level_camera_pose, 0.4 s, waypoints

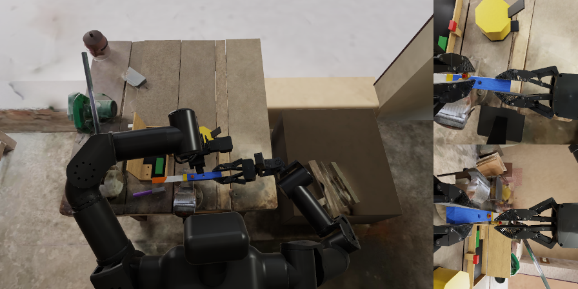R -7 1075 342, -98 19 -8, -8 0 100, 28. L -69 1022 353, 4 100 2, 18 1 -98, 13. Camera 1265, 0 91 41, 100 0 0
R498769335402519492492500600028 L483755338504600502518501402013

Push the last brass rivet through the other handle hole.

R498769336402519492492500600000 L486757336504600501517500402006
